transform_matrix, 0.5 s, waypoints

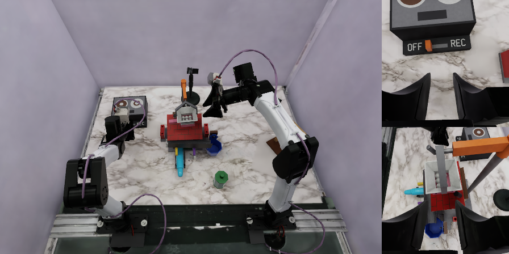R 375 -34 293, 4 92 -39, 100 -4 0, 46. L 408 327 88, 86 1 -52, 0 -100 -1, 38. Camera -158 45 954, 56 -2 -83, -2 -100 2
right matrix: 0.010 0.999 0.035 0.375 0.391 -0.036 0.920 -0.034 0.920 0.005 -0.391 0.293; gripper: 0.046
left matrix: 0.516 0.002 0.857 0.408 -0.006 -1.000 0.006 0.327 0.857 -0.008 -0.516 0.088; gripper: 0.038

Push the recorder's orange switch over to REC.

right matrix: 0.009 0.999 0.035 0.374 0.392 -0.036 0.919 -0.034 0.920 0.006 -0.392 0.293; gripper: 0.047
left matrix: 0.480 0.055 0.876 0.451 0.025 -0.998 0.049 0.352 0.877 -0.001 -0.480 0.093; gripper: 0.037
